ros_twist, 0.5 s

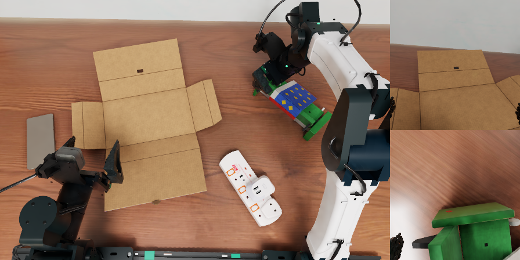R 493 -196 94, 27 23 -94, 66 -75 1, 102. L 239 229 191, 99 -13 -11, -12 -99 9, 103. Camera 43 1 750, 39 1 -92, 2 -100 -1

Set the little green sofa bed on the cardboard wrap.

right_twist: {linear: {x: 0.017, y: 0.002, z: -0.021}, angular: {x: -0.03, y: 0.10, z: 0.05}}
right_gripper: {position: 0.102}
left_twist: {linear: {x: 0.000, y: 0.000, z: 0.000}, angular: {x: 0.00, y: 0.00, z: 0.00}}
left_gripper: {position: 0.103}
